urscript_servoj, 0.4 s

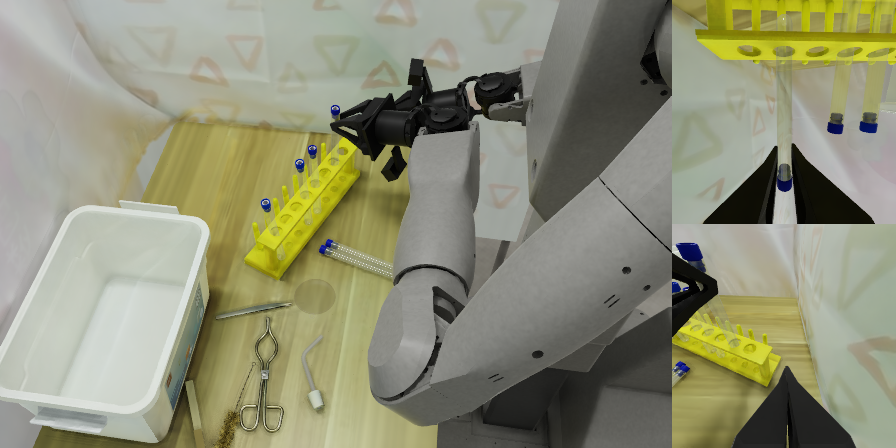R joints 45 -6 -1 126 -4 -12 -4, 354 -247 134, 93 -3 -36, -2 -100 4, 0. L joints 42 24 -96 -111 -123 -1 72, 429 -158 190, 89 -33 -33, 35 94 1, 14. Camera 318 697 1002, 8 -61 -79, -99 -13 0
servoj([0.7787, -0.1005, -0.0122, 2.2008, -0.0658, -0.2140, -0.0626]) # right
rq_move(255) # right
servoj([0.7257, 0.4163, -1.6680, -1.9404, -2.1508, -0.0172, 1.2550]) # left
rq_move(215) # left

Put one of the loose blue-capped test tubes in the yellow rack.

servoj([0.6614, 0.4137, -1.6676, -1.8424, -2.2047, 0.0396, 1.1852]) # left
rq_move(255) # left
